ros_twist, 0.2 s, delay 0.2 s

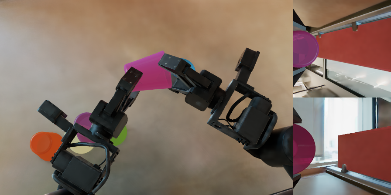R 376 -30 265, 71 71 0, 0 0 -100, 82. L 363 26 264, 71 -71 0, 0 0 100, 60. Camera 158 53 869, 26 -6 -96, -24 -97 0

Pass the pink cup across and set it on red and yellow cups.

right_twist: {linear: {x: -0.022, y: -0.099, z: 0.005}, angular: {x: 0.01, y: 0.00, z: 0.00}}
right_gripper: {position: 0.099}
left_twist: {linear: {x: -0.012, y: 0.153, z: 0.014}, angular: {x: 0.09, y: -0.03, z: -0.05}}
left_gripper: {position: 0.049}
